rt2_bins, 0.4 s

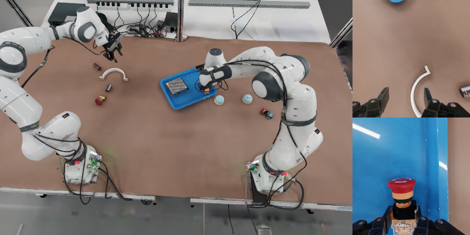R 496 -195 28, -3 1 -100, 44 -90 -2, 36. L 621 396 167, -4 -29 -95, -90 43 -9, 54. Camera -307 -29 1182, 45 2 -89, 5 -100 0

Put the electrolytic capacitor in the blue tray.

0 128 128 128 128 127 128 254 146 211 95 153 124 106 91
